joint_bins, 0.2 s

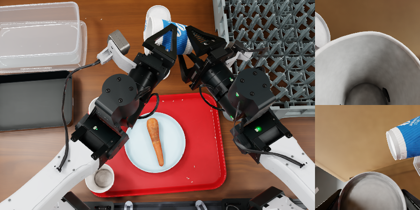R joints 29 67 47 20 -4 107, 354 -38 360, 84 55 -2, -19 26 -95, 58. L joints -39 71 52 19 -12 -74, 350 7 371, 88 -47 -2, -11 -25 96, 90. Camera 36 30 910, 31 -1 -95, -2 -100 0

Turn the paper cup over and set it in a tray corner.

128 128 128 128 128 128 154 128 127 127 130 129 128 234
